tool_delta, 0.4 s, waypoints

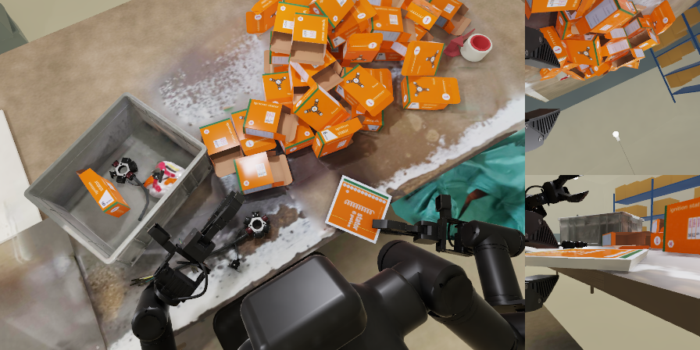R 352 985 176, -97 14 18, 13 99 -3, 33. L -64 758 206, 61 -3 79, 31 -91 -28, 50. Camera 981, 0 94 33, 100 0 0

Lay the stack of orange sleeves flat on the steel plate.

R500492502500501500467 L500500500500500500499
